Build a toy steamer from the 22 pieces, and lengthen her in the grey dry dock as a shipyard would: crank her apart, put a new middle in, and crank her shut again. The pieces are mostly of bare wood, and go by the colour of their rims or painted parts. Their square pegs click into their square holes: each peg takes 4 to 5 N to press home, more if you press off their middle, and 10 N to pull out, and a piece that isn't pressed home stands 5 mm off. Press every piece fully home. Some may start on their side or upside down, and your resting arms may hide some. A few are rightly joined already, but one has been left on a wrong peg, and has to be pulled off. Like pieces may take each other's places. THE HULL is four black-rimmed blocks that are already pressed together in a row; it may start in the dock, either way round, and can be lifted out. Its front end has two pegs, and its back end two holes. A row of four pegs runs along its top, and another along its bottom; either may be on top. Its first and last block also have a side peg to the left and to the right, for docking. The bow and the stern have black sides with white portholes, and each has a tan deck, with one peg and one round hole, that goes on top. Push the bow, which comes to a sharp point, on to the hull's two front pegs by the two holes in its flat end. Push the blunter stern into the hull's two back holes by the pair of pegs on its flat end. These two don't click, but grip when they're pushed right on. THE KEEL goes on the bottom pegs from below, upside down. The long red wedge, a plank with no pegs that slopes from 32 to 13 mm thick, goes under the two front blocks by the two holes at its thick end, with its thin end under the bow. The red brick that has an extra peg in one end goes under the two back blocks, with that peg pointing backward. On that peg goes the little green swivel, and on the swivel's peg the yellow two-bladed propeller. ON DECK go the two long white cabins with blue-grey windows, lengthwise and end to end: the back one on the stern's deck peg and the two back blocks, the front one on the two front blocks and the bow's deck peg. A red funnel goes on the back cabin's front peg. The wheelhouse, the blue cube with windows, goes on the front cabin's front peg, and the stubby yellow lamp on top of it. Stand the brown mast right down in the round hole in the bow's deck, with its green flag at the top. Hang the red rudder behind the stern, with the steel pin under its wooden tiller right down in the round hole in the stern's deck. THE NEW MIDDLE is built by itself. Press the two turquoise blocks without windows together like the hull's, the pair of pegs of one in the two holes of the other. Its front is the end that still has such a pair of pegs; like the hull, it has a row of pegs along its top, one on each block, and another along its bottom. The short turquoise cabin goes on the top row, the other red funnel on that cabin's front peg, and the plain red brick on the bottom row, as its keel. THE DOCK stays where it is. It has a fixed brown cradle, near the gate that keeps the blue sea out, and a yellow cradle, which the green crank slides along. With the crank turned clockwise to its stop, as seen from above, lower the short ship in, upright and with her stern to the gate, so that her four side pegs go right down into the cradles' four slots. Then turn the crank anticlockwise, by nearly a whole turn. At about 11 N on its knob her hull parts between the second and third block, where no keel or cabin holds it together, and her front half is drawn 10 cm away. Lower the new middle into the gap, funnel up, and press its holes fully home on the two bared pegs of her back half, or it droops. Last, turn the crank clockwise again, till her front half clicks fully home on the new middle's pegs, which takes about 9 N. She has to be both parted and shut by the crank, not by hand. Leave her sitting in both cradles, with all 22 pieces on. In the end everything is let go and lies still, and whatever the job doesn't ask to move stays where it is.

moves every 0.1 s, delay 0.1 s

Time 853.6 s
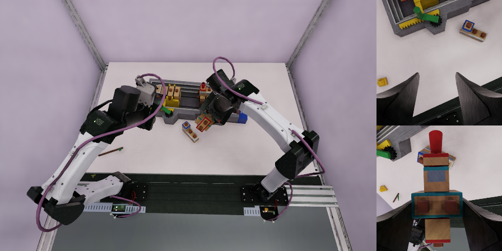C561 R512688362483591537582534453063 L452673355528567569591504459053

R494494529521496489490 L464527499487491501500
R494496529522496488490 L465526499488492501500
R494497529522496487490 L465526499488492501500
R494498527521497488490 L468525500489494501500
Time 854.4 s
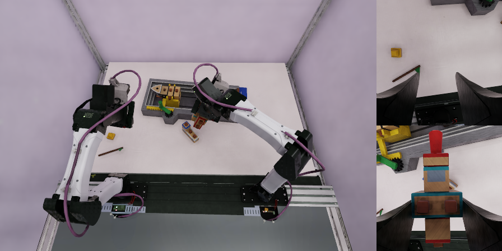C561 R506689368493578562594526478063 L426684358507579561599502486053

R490492535530495484490 L495515499493502499500
R490490535531495484490 L501511499495503498500
R490489535532495484490 L502510498495503498500
R490488534532495484490 L502510498495502498500
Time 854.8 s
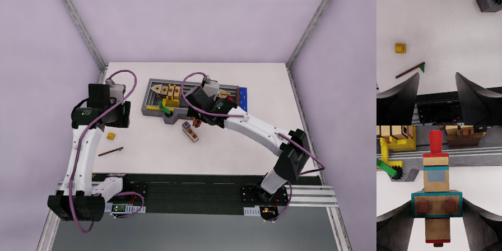C561 R502691372496564577599514494063 L424686358506580560599502486053

R490485534532496485490 L502510498495502498500
R489482534533496486490 L502510498495502498500
R489480533533496486490 L502510498495502498500
R488480531533496487490 L502510498495502498500
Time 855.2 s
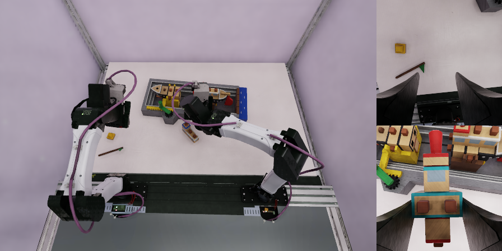C561 R499693377495546589600498507063 L424686358506580560599502486053

R488478530532496487490 L502510498495502498500
R488476529532496489490 L502510498495502498500
R492474523526499493490 L502509498496502498500
R493473521524500495490 L502506498497501499500
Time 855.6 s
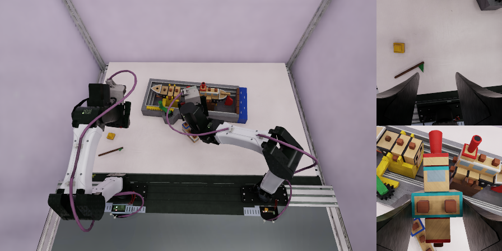C561 R495694382490527596597479516063 L424688358508582557599501485053

R493472518523500497490 L502502499
R494476516522499497490
R497481512517501498490
R497482511516500498490
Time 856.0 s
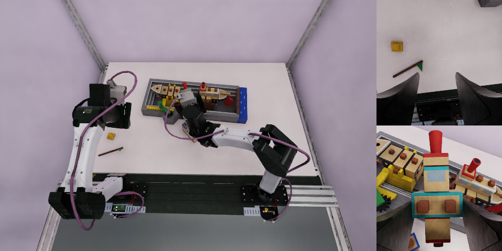C561 R492693385487514598594469517063 L424688357508582556599500485053

R495480512516499499490
R495481511516499499490
R495485510514499499490
R497485508512499500490
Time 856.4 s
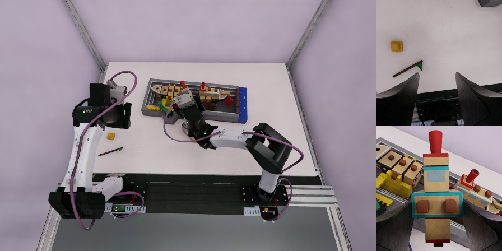C561 R490692387485505599591462516063 L424688357508583556599500485053

R499484507510500502490
R500484506508500504490
R500486505506501505490
R500489504505501505490
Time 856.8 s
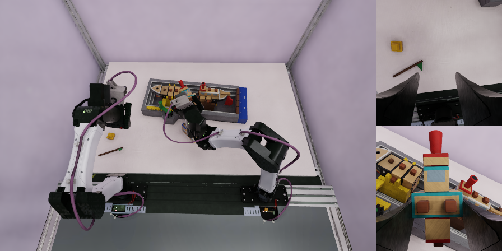C561 R490690387483500599590460516063 L424688357508583556599500485053

R500490504504501504490
R501491504504502504490
R501491505504502504490
R501491504504502504490
R501491505504502504490
R501491505504502504490
R501491505504502505490
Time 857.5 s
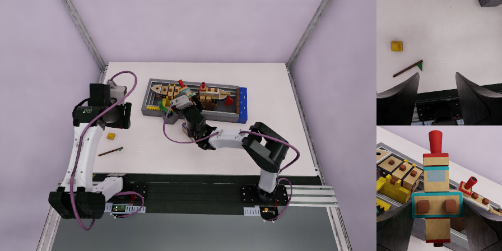C561 R490690387483500599590460515063 L424688357508583556599500485053

R502491505504502505490
R501491505504502505490
R502491505504502505490
R501491504504502504490
R501491504504502504490
R501491504504502504490 L503487504500500499508
R502491505504502505490 L506476508500499498508
R502491505504502505490 L511462515500498497506
R501491504503501504490 L514456517500496496500
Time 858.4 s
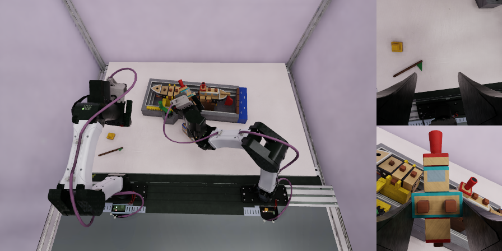C561 R490690387483499599590460515063 L426683360509582556599499485061

R501492503503501504490 L522459521498494494500
R501492503503501504490 L528465525496492492500
R501492503503501503490 L531477526495491492500
R501492503503501503490 L531486525494490492500
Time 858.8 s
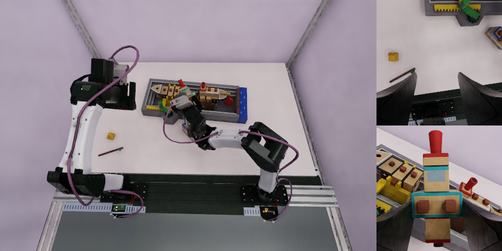C561 R490690387483499599591460515063 L435669370514581556599492487061

R501493503503501503490 L529491523495489493500
R501492503503501504490 L520493515497491495500
R501492503503501504490 L521493516498491495500
R501493503503501504490 L524494517498491495500
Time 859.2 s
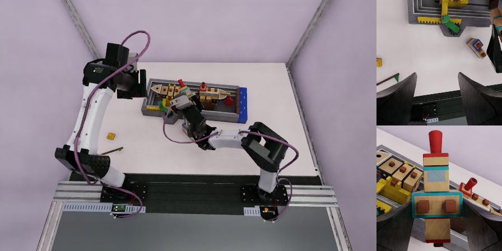C561 R490690387483499599591460515063 L444668376516583553599485493061

R501493503503501503490 L531492523498491494500
R501493503502501503490 L525495519498492496500
R501494503502501503490 L525498517498491496500
R501494503502501503490 L526498515498491496500
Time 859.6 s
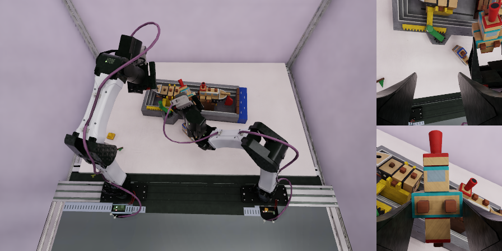C561 R490689387483498599591461515063 L455667383518583552598480498061

R501494503502501503490 L533496518498491495500
R501494503502501503490 L524498515499493496500
R501494503502501503490 L524503514498492496500
R501494503502501503490 L525505512497491496500
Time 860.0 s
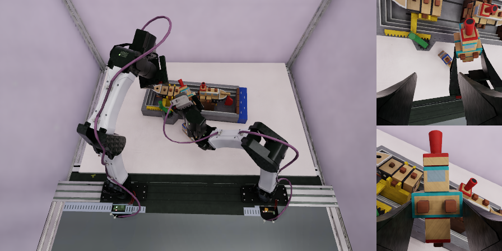C561 R490689387483498599591461515063 L465667388521583551597474503061

R501494503502501503490 L529500514499492496500
R501494503502501503490 L535507514499493496500
R501494502502501502490 L533514512497492496500
R501495502 L520512508498492498500
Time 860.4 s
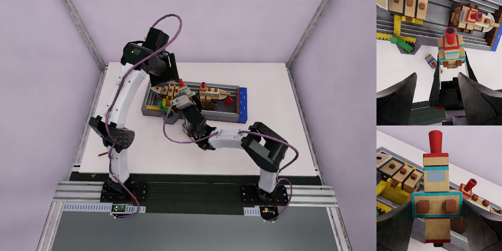C561 R489689387483497599591462515063 L477669391522584550595470508061

R501496502 L518513510500493497500
R501497502 L514514509501494498500
R501498502 L513514510502494498500
R501498502 L512513508503495498500
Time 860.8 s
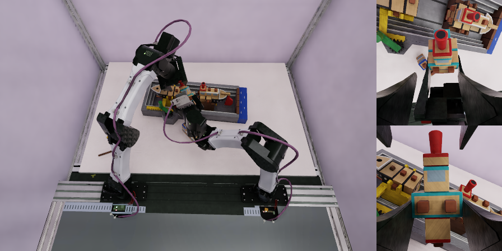C561 R489688388483496599591462514063 L482675392522586547594469513061

R500498501 L510509509504496498500
R500498501 L507507509504496498500
R500498501 L505499508506497498500
R500498501 L504497507506497498500
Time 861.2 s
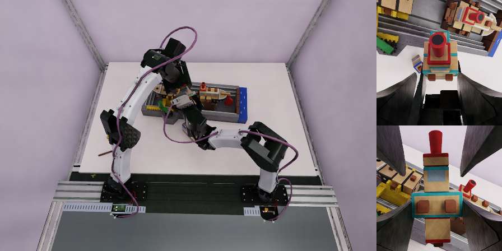C561 R490688388483496599591462514063 L486681393522586546593468516061

R500498501 L502496505505497498500
R500498501 L501495504505497498500
R500498500 L500495504505497498500
R499498500 L501496503505498499500
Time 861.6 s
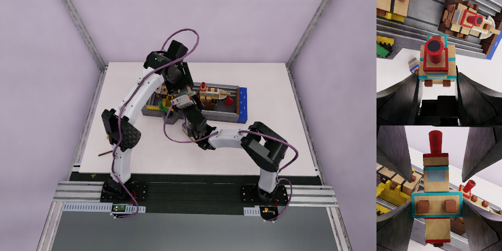C561 R490688388484496599591462514063 L488684394522586546593467517061

R499498500 L500493502505498499500
R499498500 L499489502506498499500
R499498500 L497488502506498499500
R499498500 L495488502505498499500
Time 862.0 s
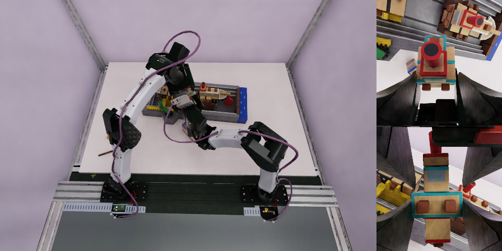C561 R490688388484496599591462514063 L489686394522586547593467517061

R499498500 L495487501505498499500
R499498500 L495486501505499499500
R499498500 L495486501505499499500
L495486501505499499500
R499498500 L494486501505499499500
R499498500 L494486501505499499500
R499498500 L495487501505499500500
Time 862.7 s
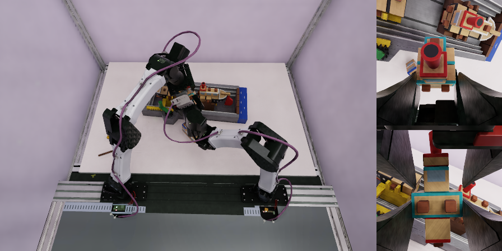C561 R490688388484496599591462514063 L489685394522585547593466517061

L495490501504499500500
L495493501503498500500
L496494501503499500500
L495493501503499500500
L495493501503499500500
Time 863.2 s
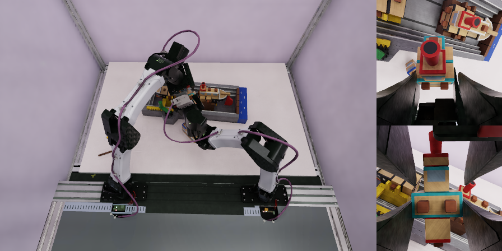C561 R490688388484496599592462514063 L489684394523585548592466517061

L495492501503499500500
L495492501503499500500
L496492501503499500500
L496492501503499500500
L495492501503499500500
L495492501503499500500
L496498505504498500500
L497504508504498499500
L499510513504498499500
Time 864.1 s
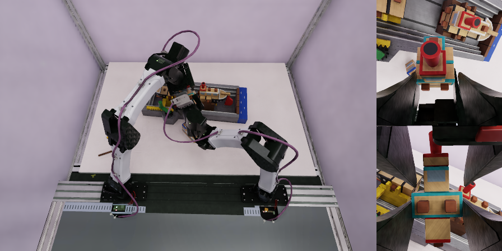C561 R490688388484496599592462514063 L489685395522585548593466517061

L500511515505499499500
L502509516505499498500
L501510515504499499500
L500509513503499499500
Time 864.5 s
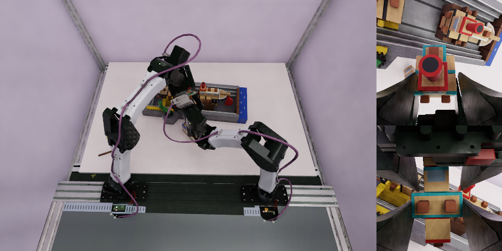C561 R490688388484496599591462514063 L490689397523583550592464516061

L499509511
L499511511
L498510510
L498512510
